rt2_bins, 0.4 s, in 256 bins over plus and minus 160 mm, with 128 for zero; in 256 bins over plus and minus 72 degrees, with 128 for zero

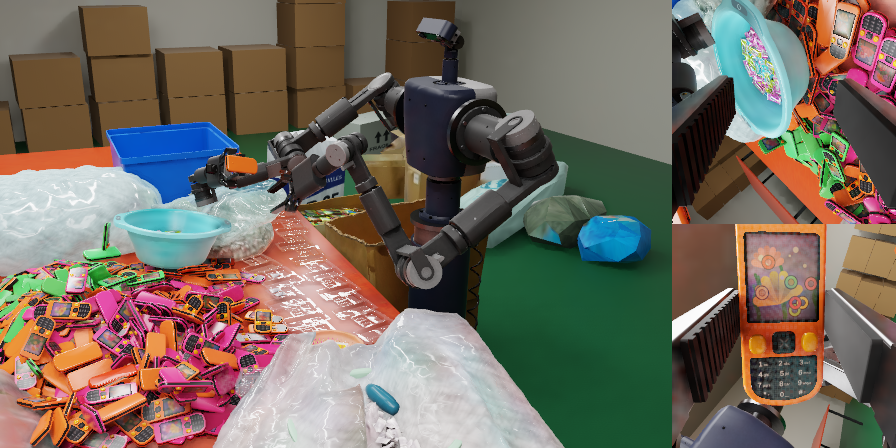R 576 -98 389, -22 92 33, 14 36 -92, 44. L 503 -29 301, 44 -68 -58, 9 68 -73, 54. Camera 946 1676 875, -32 -88 -34, -94 34 0

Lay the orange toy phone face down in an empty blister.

0 128 128 128 128 128 128 142 143 101 201 101 124 130 67
